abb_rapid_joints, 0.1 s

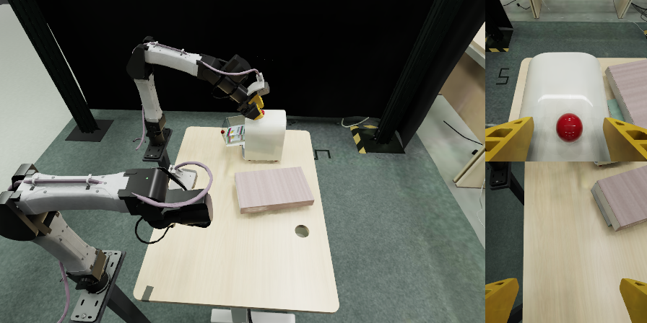R joints 7 87 84 -80 -40 -73, 263 -170 236, 1 65 -76, 99 -10 -7, 93. L joints -5 92 79 -29 -3 -4, 457 280 235, 75 0 -67, 0 -100 0, 62. Camera 444 -575 836, -5 69 -72, 100 6 0
T_ROB_R: MoveAbsJ [6.8,86.8,83.5,-80.2,-39.7,-73.3], vmax, fine, tool0;
T_ROB_R: g_MoveTo 92.8;
T_ROB_L: MoveAbsJ [-5.0,91.5,78.5,-29.1,-3.4,-3.7], vmax, fine, tool0;
T_ROB_L: g_MoveTo 62.1;

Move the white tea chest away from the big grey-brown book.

T_ROB_R: g_MoveTo 93.8;
T_ROB_L: MoveAbsJ [-5.0,91.7,77.2,-28.5,-3.4,-3.7], vmax, fine, tool0;
T_ROB_L: g_MoveTo 61.7;
